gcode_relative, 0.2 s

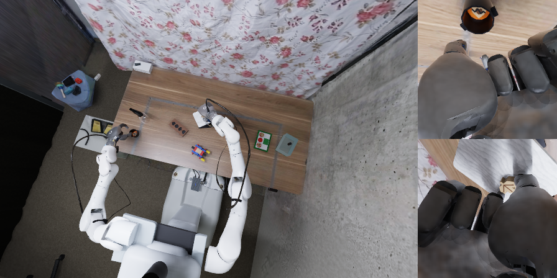R 668 48 192, 4 3 -100, -80 -60 -5, 27, tips -26 -152 234, -25 -188 233, 0 -139 141, 17 -145 132, 34 -150 121. L 463 524 114, 26 -23 -94, 59 81 -3, 36, tips -43 146 235, -42 192 234, -8 139 139, 10 147 132, 30 150 125. Camera 310 -83 1305, 19 5 -98, 25 -97 0

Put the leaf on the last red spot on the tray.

T1 G91 G1 X-0.5 Y-0.2 Z-0.2 A0.3 B-0.1 C0.2 S0.0
T2 G91 G1 X0.0 Y0.0 Z0.0 A0.0 B0.0 C0.0 S38.7
